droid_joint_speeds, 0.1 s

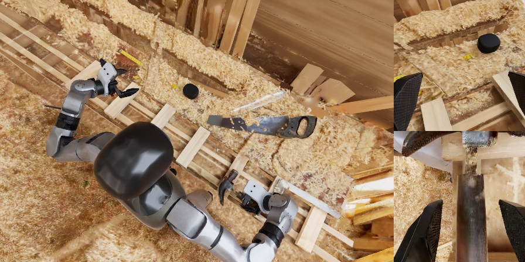R joints -13 -73 23 15 14 -14 82, 159 -253 62, -20 48 -85, 98 7 -19, 53. L joints 30 47 55 -25 -43 42 -47, 213 314 182, 83 -25 -50, -29 -96 0, 81. Camera 41 -133 952, 22 18 -96, 63 -77 0

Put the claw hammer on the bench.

[-0.06, 0.00, 0.25, 0.06, 0.05, -0.08, -0.16, 0.37, 0.00, 0.00, 0.00, 0.00, 0.00, 0.00, 0.00, 0.00]
